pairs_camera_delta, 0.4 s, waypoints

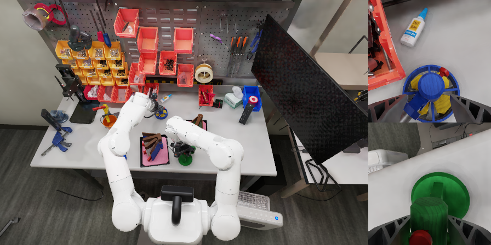R 8 194 1196, 18 61 78, -92 -18 35, 34. L -183 -103 1353, 22 2 98, 92 34 -21, 41. Camera 1198, 1 -54 -84

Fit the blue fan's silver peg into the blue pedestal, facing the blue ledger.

R: position x=+0 y=+6 z=+3 rotation rx=-2.3 ry=-0.5 rz=+1.2 grip=-34 | L: position x=+0 y=+0 z=+0 rotation rx=+0.0 ry=-0.1 rz=+0.0 grip=+1
